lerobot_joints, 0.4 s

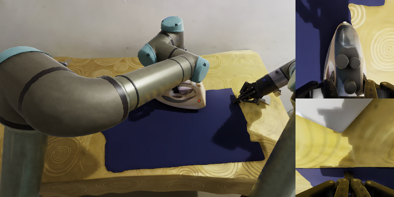R joints 60 -53 92 -100 -54 -133, 613 -323 17, -6 70 -71, -100 -8 0, 2. L joints 52 -54 77 -116 -95 62, 640 -48 94, 0 -9 -100, 99 -16 1, 44. Camera 15 10 775, 63 8 -77, 4 -100 -7
{"right_j1.pos": 60.1, "right_j2.pos": -52.8, "right_j3.pos": 91.8, "right_j4.pos": -99.9, "right_j5.pos": -54.1, "right_j6.pos": -133.2, "right_grip.pos": 2, "left_j1.pos": 52.2, "left_j2.pos": -54.0, "left_j3.pos": 76.8, "left_j4.pos": -115.7, "left_j5.pos": -94.7, "left_j6.pos": 61.9, "left_grip.pos": 50}

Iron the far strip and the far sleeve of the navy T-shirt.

{"right_j1.pos": 60.2, "right_j2.pos": -52.7, "right_j3.pos": 91.8, "right_j4.pos": -100.0, "right_j5.pos": -54.2, "right_j6.pos": -133.2, "right_grip.pos": 2, "left_j1.pos": 54.0, "left_j2.pos": -55.8, "left_j3.pos": 80.1, "left_j4.pos": -116.6, "left_j5.pos": -94.7, "left_j6.pos": 63.7, "left_grip.pos": 5}
